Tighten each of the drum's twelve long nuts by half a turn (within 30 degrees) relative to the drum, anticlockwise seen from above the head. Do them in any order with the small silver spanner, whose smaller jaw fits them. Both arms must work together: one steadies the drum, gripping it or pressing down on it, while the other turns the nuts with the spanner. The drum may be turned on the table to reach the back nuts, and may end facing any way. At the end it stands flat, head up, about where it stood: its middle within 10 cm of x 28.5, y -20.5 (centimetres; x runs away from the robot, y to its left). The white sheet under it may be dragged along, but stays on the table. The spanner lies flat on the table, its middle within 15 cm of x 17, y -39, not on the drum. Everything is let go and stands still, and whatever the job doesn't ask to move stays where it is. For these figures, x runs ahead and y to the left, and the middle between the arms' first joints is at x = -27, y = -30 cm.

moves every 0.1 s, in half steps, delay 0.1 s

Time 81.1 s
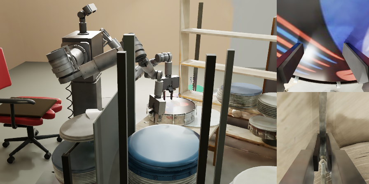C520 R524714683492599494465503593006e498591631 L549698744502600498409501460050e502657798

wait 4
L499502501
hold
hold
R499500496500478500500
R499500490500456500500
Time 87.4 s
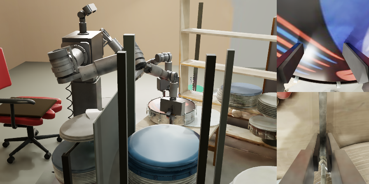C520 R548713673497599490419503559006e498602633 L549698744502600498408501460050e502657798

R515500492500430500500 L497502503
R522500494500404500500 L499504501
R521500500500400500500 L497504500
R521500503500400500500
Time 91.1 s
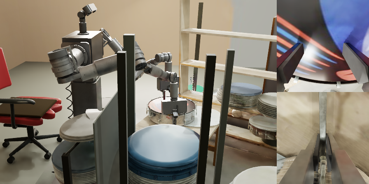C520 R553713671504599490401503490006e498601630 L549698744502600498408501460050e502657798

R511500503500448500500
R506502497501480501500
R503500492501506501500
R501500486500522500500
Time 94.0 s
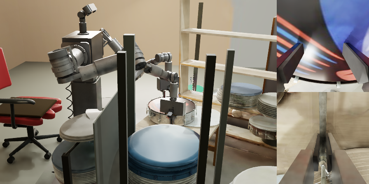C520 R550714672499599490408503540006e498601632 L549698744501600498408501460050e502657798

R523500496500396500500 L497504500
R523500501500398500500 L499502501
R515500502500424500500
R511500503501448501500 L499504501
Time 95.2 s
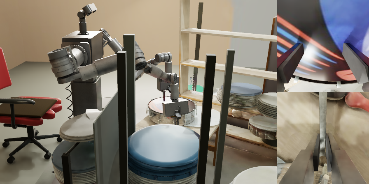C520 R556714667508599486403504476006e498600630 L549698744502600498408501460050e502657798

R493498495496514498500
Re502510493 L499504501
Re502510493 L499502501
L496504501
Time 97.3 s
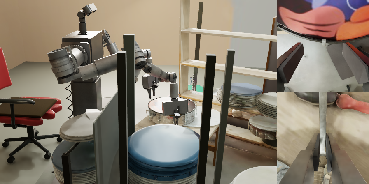C520 R556713666508598483401505485006e498600631 L519693744510599494451500413050e485675794

L452508465500478494500
L469508477500486497500
L481506485500494500500
L492504494e505498506
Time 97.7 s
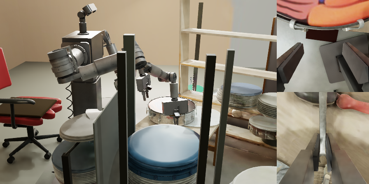C520 R556713666508598483401505485006e498600631 L511694738514599495465500406050e481678790

L497502497e509496510
hold
hold
hold
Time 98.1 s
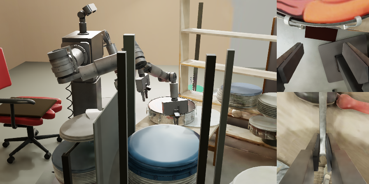C520 R556713666508598483401505485006e498600631 L509694737514599495465500406050e481678790

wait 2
L503506500499500499500
L504510499
L504522502499500496500
L507532502497502494500e490512536
L506540503497502494500
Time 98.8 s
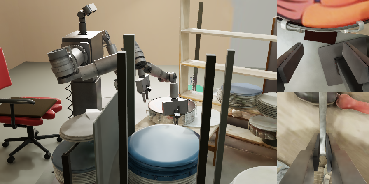C520 R556713666508598483401505485006e498600631 L511697736517598493465499406050e480679793

L508542503499500493500
L511540501499500493500
L514538498499500493500e464524505
L510528499e459524491
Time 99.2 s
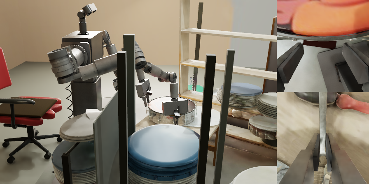C520 R556713666508598483401505485006e498600631 L514705736523597491465499406050e477682799

L500522497
L500510497
Le490506498
Le492504497
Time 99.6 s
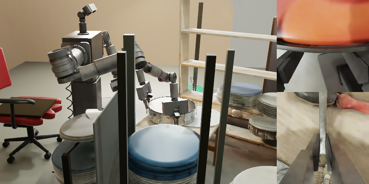C520 R556713666508598483401505485006e498600631 L515708736524597491465500406050e473684799

hold
hold
L500502500499500499530
L500500500499500499530
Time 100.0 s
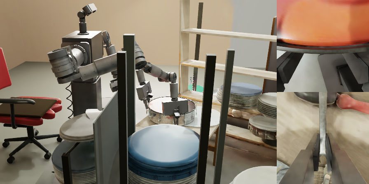C520 R556713666508598483401505485006e498600631 L515708735524597490465499406059e472685798

L499500501500500500511
L500500500500500500510
L500500500500500500510
L500500500500500500510
L500500500500500500510
L500500500500500500510
L500500500500500500510
L500500500500500500510
L500498500501500499510
L499494499504500496510
L500494503506504497510e491504481
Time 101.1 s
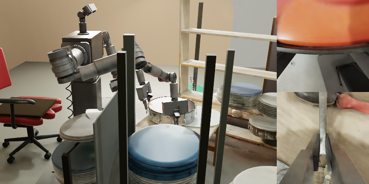C520 R556713666508598483401505485006e498600631 L515708735524597491465500406070e472685798

L503492506506508497510e488504481
R485500495496510498500 L506494516504516499510
R469500490493520498500 L510494529504524499510
R441496494492536500500e500478500 L520494544506534497510
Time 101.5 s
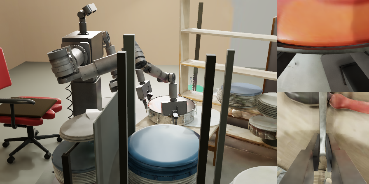C520 R552714665507598481401505491006e498599631 L515707738525597492459503409070e471685798

R415496498490552498500e499472501 L526496549504538499510e506498548
R394498520497562500500 L537494556503544500510e509492554
R381498535500570500500 L542494556503544503510
R382496555501576499500 L555494561504548502510
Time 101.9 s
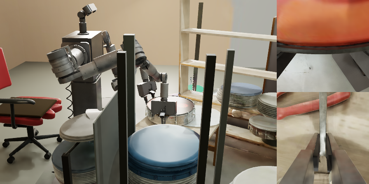C520 R533714667497597476407506535006e498594632 L521707747521597487432505427070e475683809

R382498572504578499500 L562494557503550500510
R398500587507576496500 L571492555504552499510
R410502594509574495500 L574492549506552500510
R427504593510564493500 L577492538504552502510
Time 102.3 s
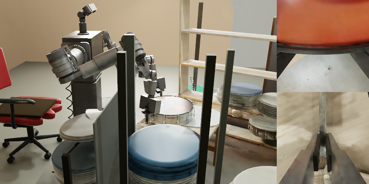C520 R510713684487598485445506583006e497591635 L533706757512598482408504460070e484674825

R446504586509554489500 L582490531503552500510
R464502565506538492500 L581490521503548500510
R475502544504524496500 L577490511504546502510
R489502524501512499500 L571494504504544502510
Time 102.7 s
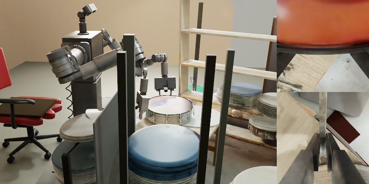C520 R501714700491599495480503598006e497595636 L549705763503598480400503500070e495661830

R495502507 L567494496501542501510
L554502491499534501510
L547506490497528503510
L536510492496522504510
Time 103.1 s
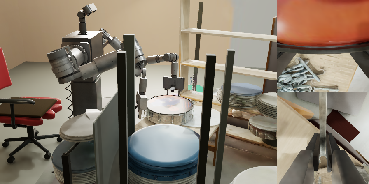C520 R499714701491599495483503598006e497597636 L562706762496598480404502529070e504651825

L527512494496516504510
L514512495497508503510
L506506497499504501510
L500504500500502500510
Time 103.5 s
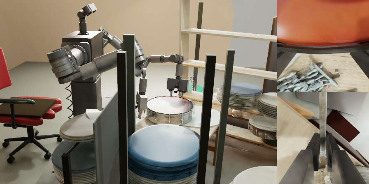C520 R499714701491599495483503598006e497597636 L566708760492597477408502540070e507646821

L500502500500500500510
L500502500500500500510
L500500500500500500510
L500500500500500500480
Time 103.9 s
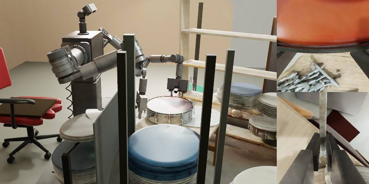C520 R499714701491599495483503598006e497597636 L567708760492597477409502540070e507646821

L500500500500500500480
L500500500500500500491
hold
hold
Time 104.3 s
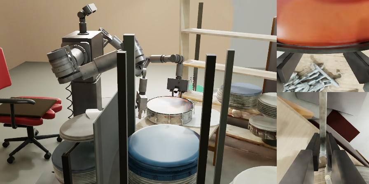C520 R499714701491599495483503598006e497597636 L567708760492597477409502540051e507646821

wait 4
L503490506503500500500
L505480512
L508466512504500499500
L508458515507500496500
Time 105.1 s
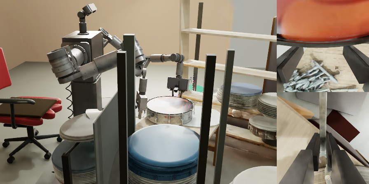C520 R499714701491599495483503598006e497597636 L567705761491597478409501540051e508645821

L509456510507500496500
L507456507506500497500
L500460503506494497500
L493468498506490497500
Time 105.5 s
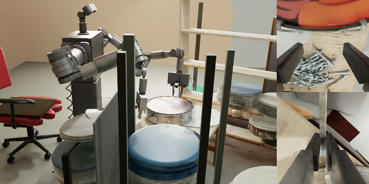C520 R499714701491599495483503598006e497597636 L568697764493598484408500539051e510641821

L474484486509476498500
R503500500 L457494477509462498500
R506498503 L447502462508456500500
R508500503 L443502452508448500500
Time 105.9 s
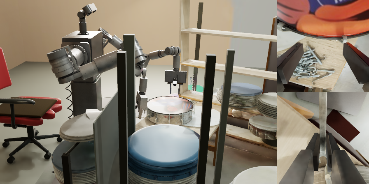C520 R500714701491599495483503598006e497597636 L563693762497599488402500520051e509643821

R510500505 L448506442510448499500
R510500505 L454512440510448499500
R507500505501502499500 L463516444507456502500
R507500505 L471520450506464503500
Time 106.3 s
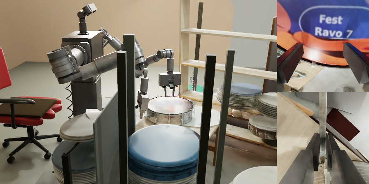C520 R502714702491599495483503598006e497599637 L552694751501600497403500474051e506651810

R507500502 L483516467503478500500
R504500502 L491512481503490500500
L497506494
L499502496
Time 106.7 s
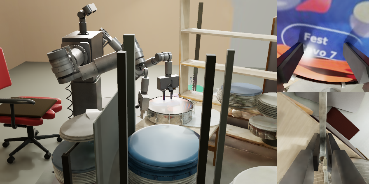C520 R503714703491600496484503599006e497599636 L549697745501600500409500459051e505653803

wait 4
L500502500
hold
hold
hold
L500506500
L500506500
L497504503
L496504504
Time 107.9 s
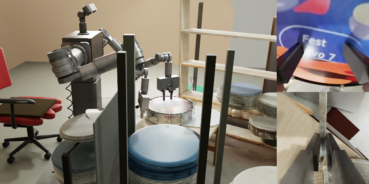C520 R503714703491600496483503599006e497599637 L549698745501600500409501459050e505653802

L496502501
L496502501
L494504503
L494504503
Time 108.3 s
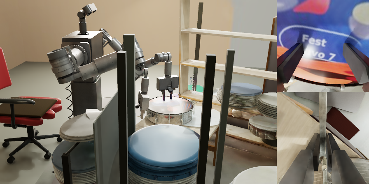C520 R503714703491600496484503599006e497599637 L548698744501600499409501459050e505654803

L496504501
L497504500
hold
hold
hold
L499504501
hold
L497504500
L497504500
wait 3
R497500500 L499504501
R494500500
R493500501
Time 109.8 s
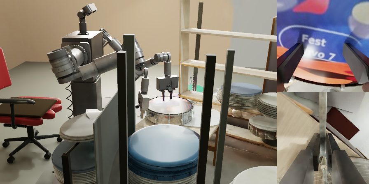C520 R503714703491600496483503599006e497599637 L548698744501600499409501460050e504654803

R492500500 L497502500
R497500503500510503500
R503500506500520503500 L499504501
R507500510500526500500
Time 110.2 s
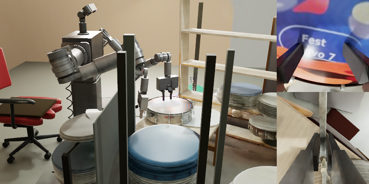C520 R502714703490599496488503599006e497600637 L548698744501600499409501460050e504654803

R507500510500530500500
R509500510500530500500
R512500508500528500500
R510502505500520500500
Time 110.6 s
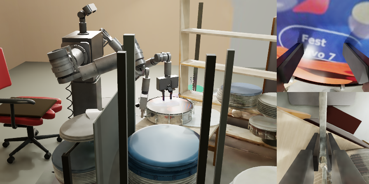C520 R504714705489599498511503599006e497601637 L548698744501600499409501460050e504654803

R510500502500514500500
R504500502500506500500
L499502501
hold
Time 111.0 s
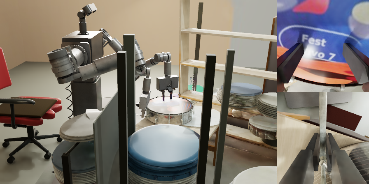C520 R505714706489599499519503598006e497602637 L548698744501600499409501459050e504654803

L497502500
L497504500
L499504501
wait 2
R499500496500480500500
R498500491501460499500
R499500484501430499500 L499504501
R501500477500404500500 L497504500
